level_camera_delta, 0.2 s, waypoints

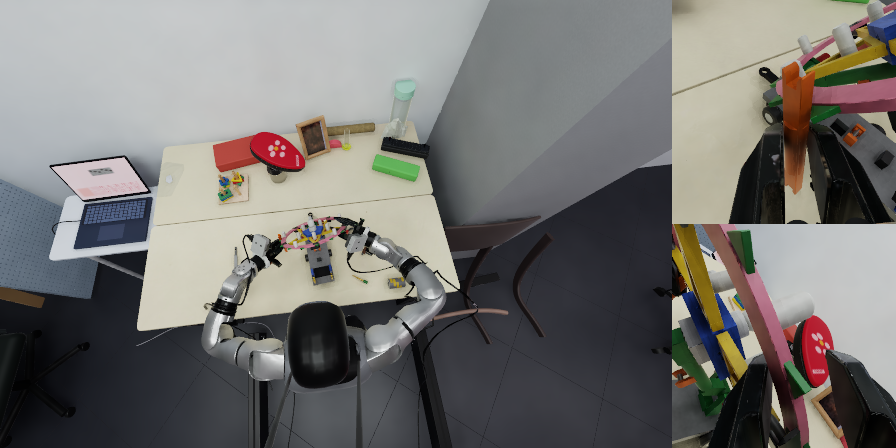R -15 778 316, -90 -1 44, 33 -69 64, 31. L -197 868 287, 54 41 74, 84 -19 -51, 12. Camera 994, -2 93 38, 100 2 0

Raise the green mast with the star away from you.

R496479530492507509499 L540503504500501501488
